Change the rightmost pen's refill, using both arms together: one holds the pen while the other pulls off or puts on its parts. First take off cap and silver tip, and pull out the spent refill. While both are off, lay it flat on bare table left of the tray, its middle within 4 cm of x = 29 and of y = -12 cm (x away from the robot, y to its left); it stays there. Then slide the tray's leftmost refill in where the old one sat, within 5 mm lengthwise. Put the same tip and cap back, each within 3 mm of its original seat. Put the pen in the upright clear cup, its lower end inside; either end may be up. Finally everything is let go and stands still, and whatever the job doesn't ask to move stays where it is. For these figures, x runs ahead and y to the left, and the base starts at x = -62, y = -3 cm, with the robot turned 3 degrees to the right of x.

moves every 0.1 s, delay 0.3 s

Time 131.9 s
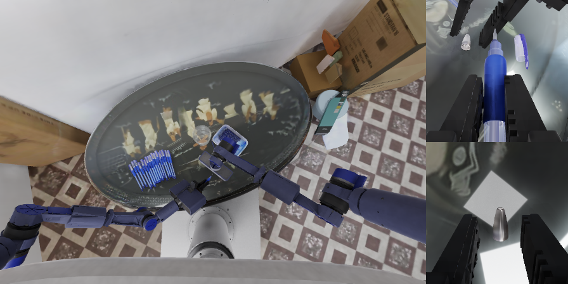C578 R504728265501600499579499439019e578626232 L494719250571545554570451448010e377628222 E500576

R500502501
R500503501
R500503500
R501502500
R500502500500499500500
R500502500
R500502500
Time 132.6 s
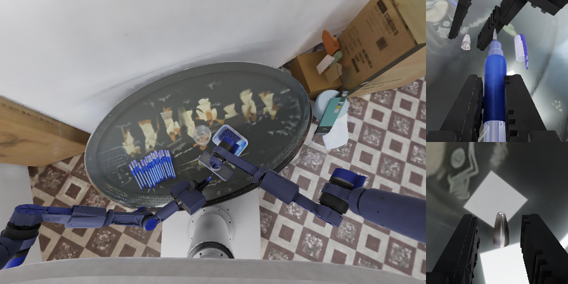C578 R504729265501600499579499439019e578626232 L494719250571545554570451448010e377628222 E500576

R500502500
hold
R500502500
R500503500
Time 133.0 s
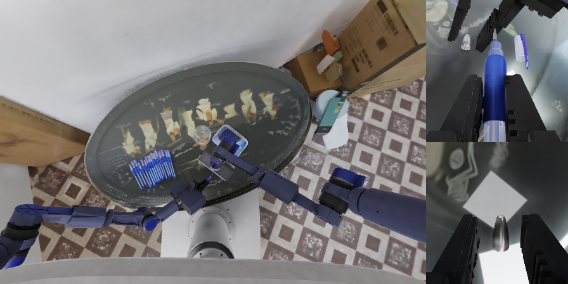C578 R504730265501600499580499440019e577625232 L494719250571545554570451448010e377628222 E500576

hold
R500500500500500500480
R500500500500500500480
R500501500500500500491
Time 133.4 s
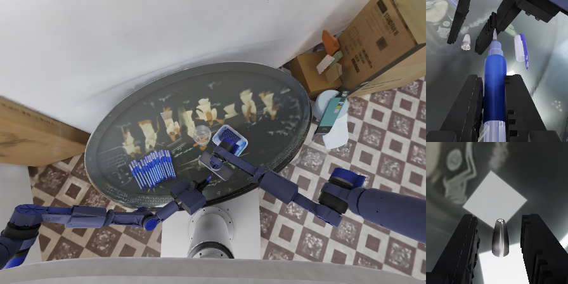C578 R504731265501600499580499440019e577625232 L494719250571545554570451448010e377628222 E500576

R500500500500500500494
R500500500500500500494
R500500500500500500494
hold
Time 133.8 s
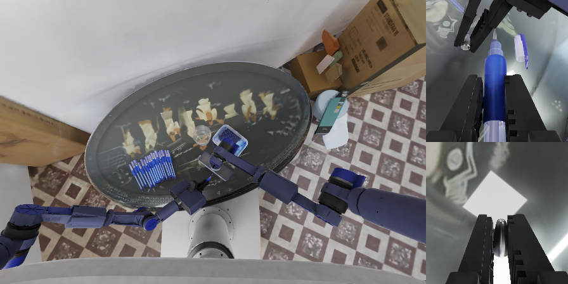C578 R504731265501600499580499440006e578626232 L494719250571545554570451448010e377628222 E500576

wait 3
R502495499
R503489498
R503487498
R504487498501500499494
R504487498
R503491498
R502492498
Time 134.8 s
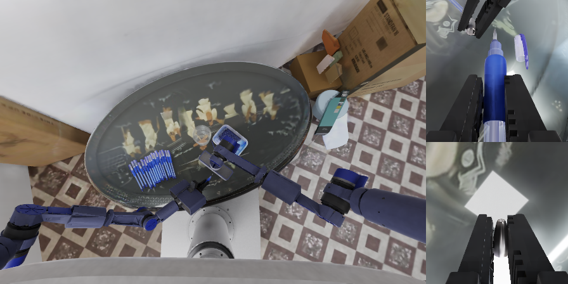C578 R504725266500600500580500440006e580626232 L494719250571545554570451448010e377628222 E500576

R501489497
R500492496
R500496497
R499498498
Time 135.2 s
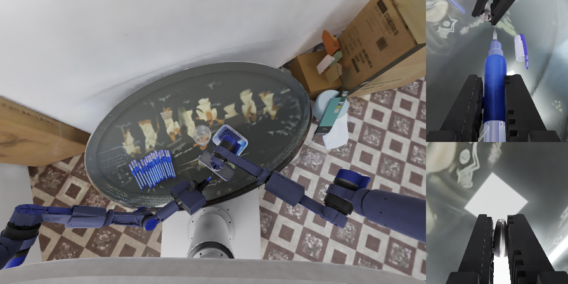C578 R504720265501600501580500440006e582627231 L494719250571545554570451448010e377628222 E500576

R498499498
R498500498
R499500498
R498500498
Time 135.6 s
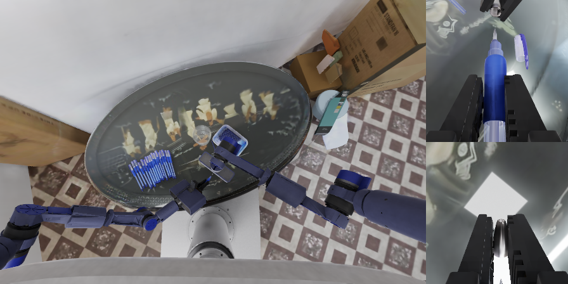C578 R504720264501600501580500440006e582627231 L494719250571545554570451448010e377628222 E500576

R498500498
R498499498
R499499498
R499500498
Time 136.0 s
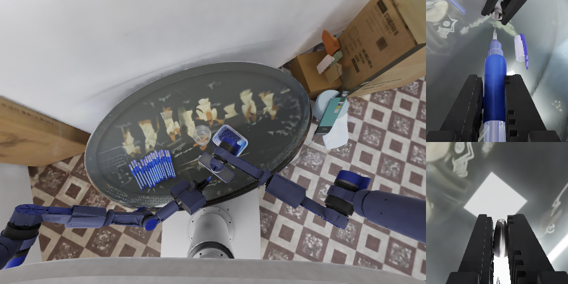C578 R504720263501600501580500440006e582627230 L494719250571545554570451448010e377628222 E500576

R498500498
R498500498
R498500498
R499500499
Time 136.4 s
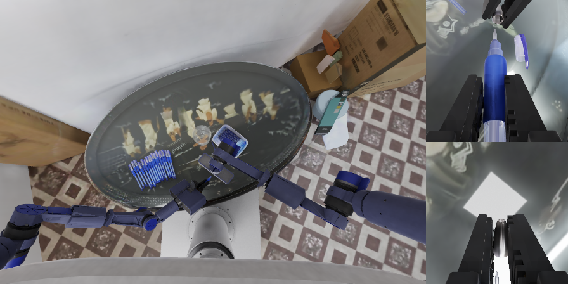C578 R503719262501600501580500440006e582627230 L494719250571545554570451448010e377628222 E500576

hold
hold
hold
R499500499
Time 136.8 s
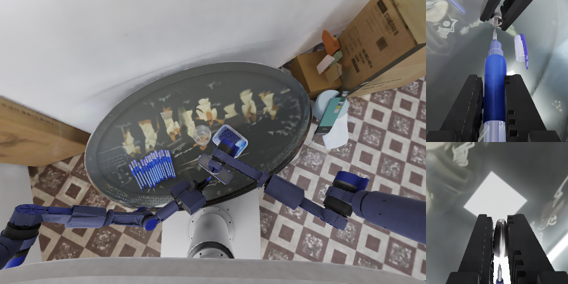C578 R503719262501600501580500440006e581627230 L494719250571545554570451448010e377628222 E500576

R499500499
R498500498
R498500498
R498500498
R498500498
R498500498
R499500498
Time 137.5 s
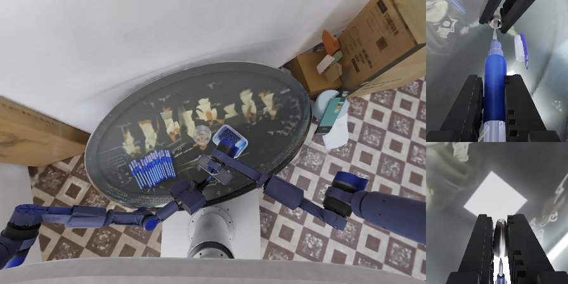C578 R502719261501600501580500440006e581627229 L494719250571545554570451448010e377628222 E500576

R499500498
R498501498
R498500498
R498500498
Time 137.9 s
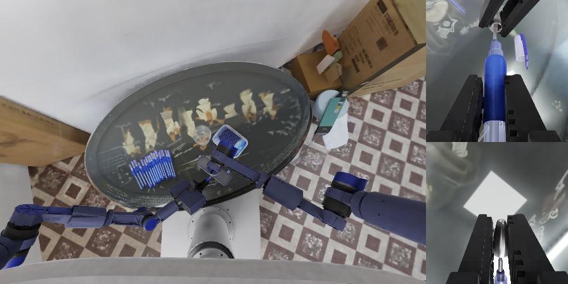C578 R502720260501600501580500440006e580627229 L494719250571545554570451448010e377628222 E500576

R498500498
R498500499
hold
hold
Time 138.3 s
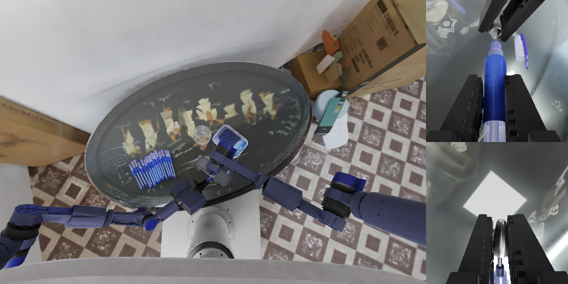C578 R501720260501600501580500440006e580627229 L494719250571545554570451448010e377628222 E500576

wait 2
R499500499
R499499498
R499499498
R498499498
R498499498
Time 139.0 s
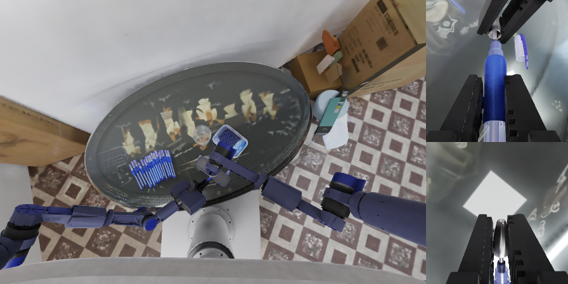C578 R501720259501600501580499440006e579627229 L494719250571545554570451448010e377628222 E500576

R498499498
hold
hold
hold
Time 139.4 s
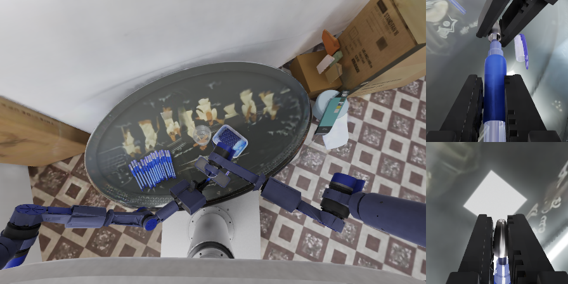C578 R500719259501600501580500440006e579627228 L494719250571545554570451448010e377628222 E500576

hold
hold
R500500499
hold
hold
hold
hold
R500501499
R500502499
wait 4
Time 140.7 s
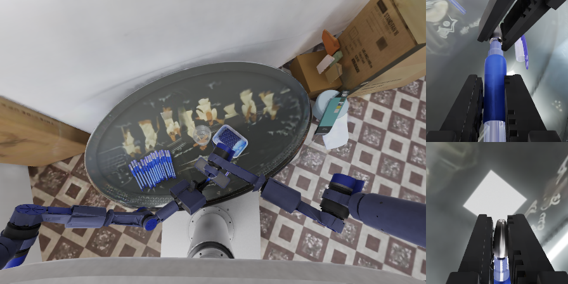C578 R500720258501600501580499440006e579627228 L494719250571545554570451448010e377628222 E500576

hold
R500500499
R499500499
R499500498
R498500498
R498500498
R499500498
R499500498
R498500498
R498500498
